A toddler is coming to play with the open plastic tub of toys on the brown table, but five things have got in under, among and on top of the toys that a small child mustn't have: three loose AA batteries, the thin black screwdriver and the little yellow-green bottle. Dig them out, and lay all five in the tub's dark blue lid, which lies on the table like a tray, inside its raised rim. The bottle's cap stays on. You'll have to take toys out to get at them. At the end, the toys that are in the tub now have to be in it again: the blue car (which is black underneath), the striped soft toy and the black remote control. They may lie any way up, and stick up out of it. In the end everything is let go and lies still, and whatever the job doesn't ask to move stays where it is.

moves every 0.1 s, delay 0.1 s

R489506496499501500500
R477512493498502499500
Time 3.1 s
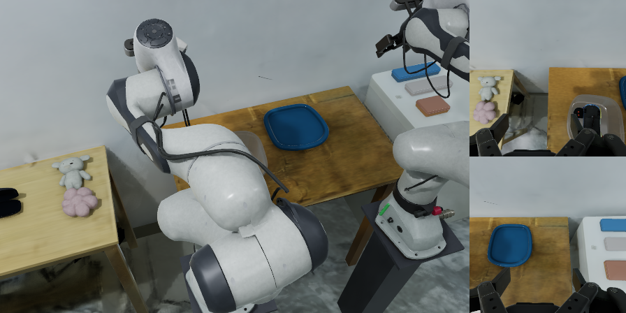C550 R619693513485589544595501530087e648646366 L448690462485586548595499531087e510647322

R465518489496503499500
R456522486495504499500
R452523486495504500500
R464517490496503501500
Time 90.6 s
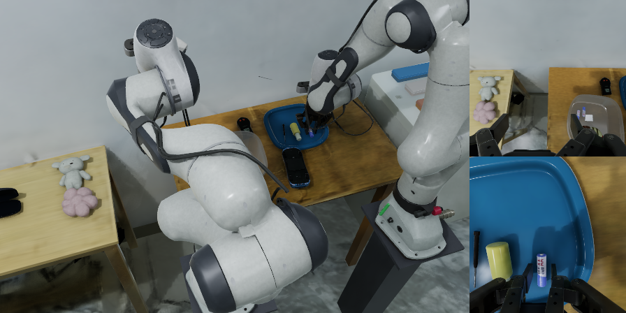C550 R574789522500600501599500515029e613630462 L448690462485586548595499531087e510647322

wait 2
R499486500
R499471500
R498449499
R497430499
R483426491500500503500
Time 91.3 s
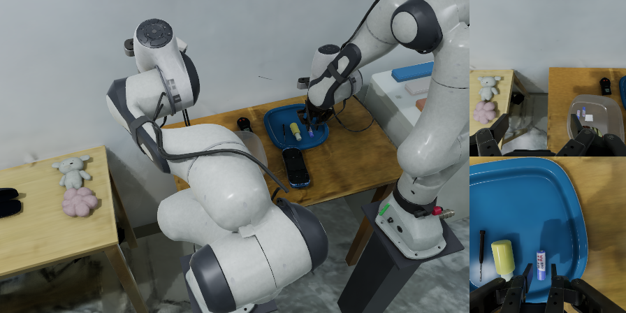C550 R574780522501600501599499514029e616626456 L448690462485586548595499531087e510647322

R471428483499500504500
R460451476499499504493
R454474474499499503493
R451493474499500503493
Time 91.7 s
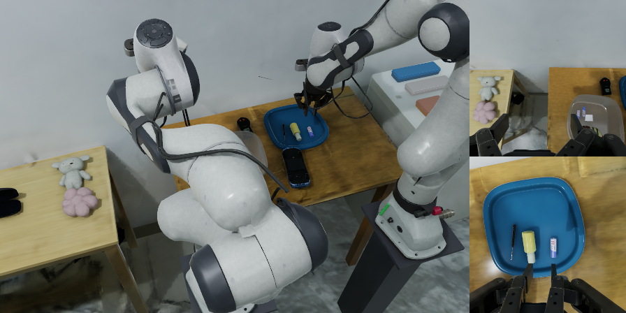C550 R566761518499600501599501515022e621621443 L448690462485586548595499531087e510647322

R460503480
R459506482
R456505484
R449505483498501502500
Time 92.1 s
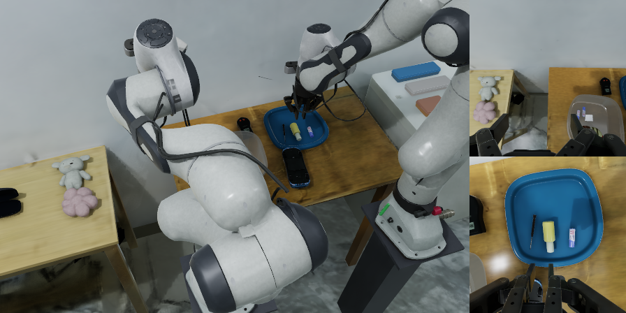C550 R557760511498600501599502515022e620620440 L448690462485586548595499531087e510647322

R453506488498501502500
R451506488498501502500
R449507488497501502500
R445507485497501502500
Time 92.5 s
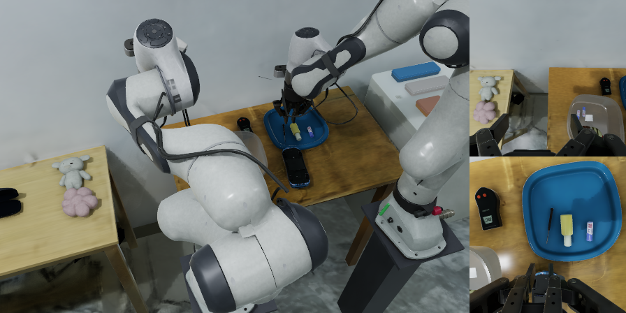C550 R545760505497600501599503515022e617621441 L448690462485586548595499531087e510647322

R452507488497500502500
R451507486497500502500
R450507486497501502500
R445507483497501502500
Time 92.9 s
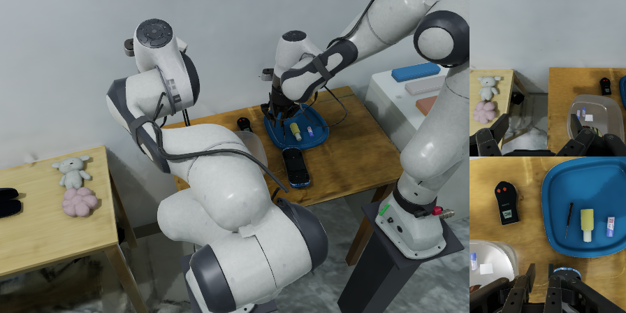C550 R536760501496600500599504515022e614622443 L448690462485586548595499531087e510647322

R452507486
R451507485
R450508485
R446508484
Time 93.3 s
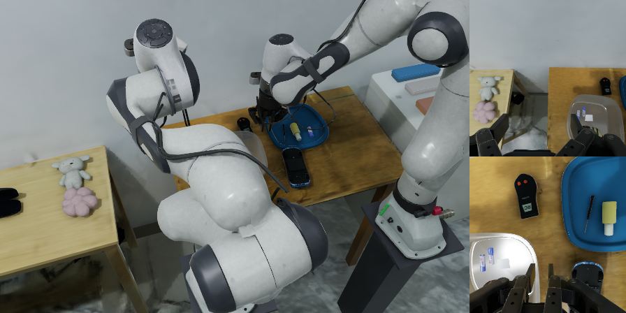C550 R525760496494600499599506514022e610624444 L448690462485586548595499531087e510647322

R453508488
R452508487498500501500
R450509487
R449509486
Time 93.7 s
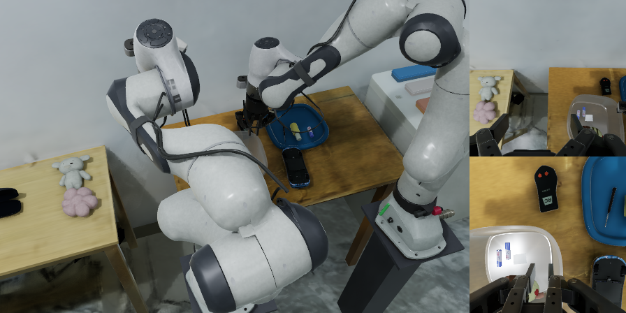C550 R513759491493600498599507514022e605626447 L448690462485586548595499531087e510647322

R454509487
R457512490
R461514495
R465515498
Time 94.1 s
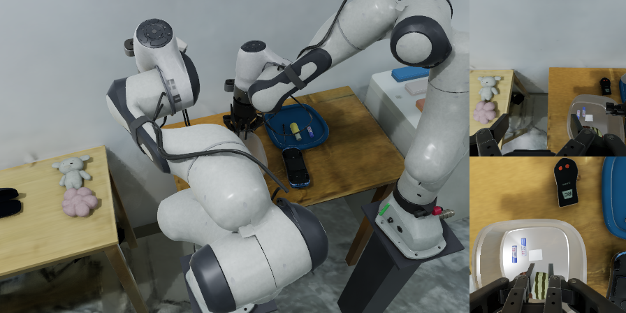C550 R504760487493600498599507514022e601629448 L448690462485586548595499531087e510647322

R468515499499501500500
R472514499
R475513500
R477512500
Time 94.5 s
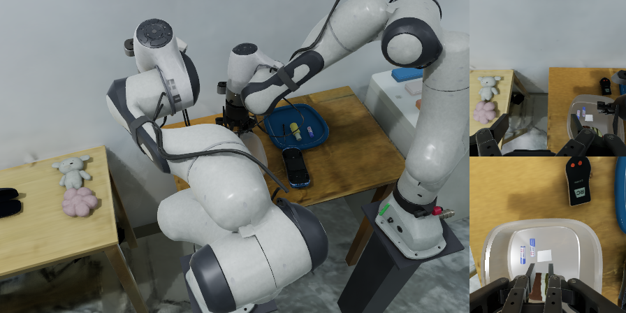C550 R499762486493600498599508514022e598631450 L448690462485586548595499531087e510647322

R477512500
R478512500499500500500
R479512500
R482511500
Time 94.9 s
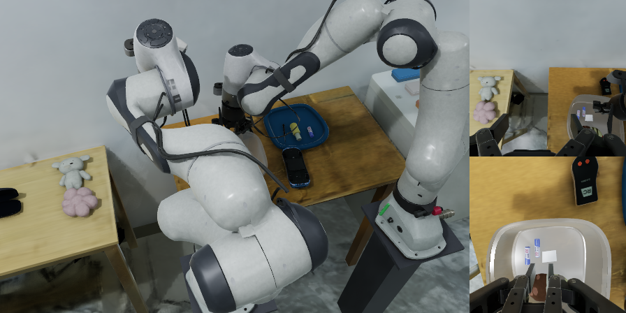C550 R496762486492600497599508514022e596632451 L448690462485586548595499531087e510647322

R484510500
R486509500
R487509500
R488509500
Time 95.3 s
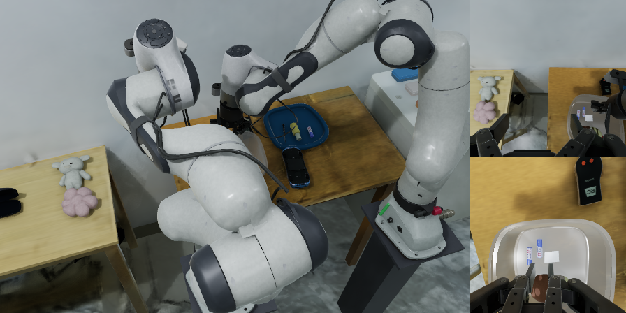C550 R495763486492600497599508514022e595633452 L448690462485586548595499531087e510647322

R488509500
R489509501
R492507502
R496504502
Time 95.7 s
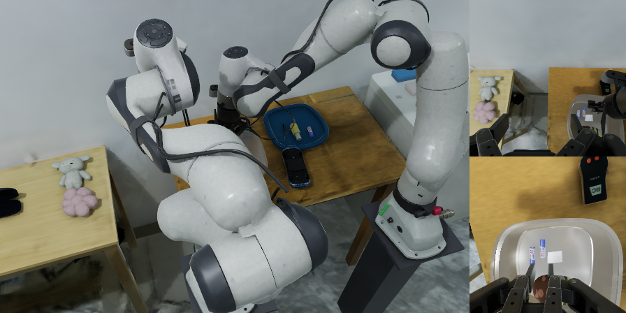C550 R493765486492600496599508514022e593634453 L448690462485586548595499531087e510647322

R499501502
R502498501
R502497500
R503497499
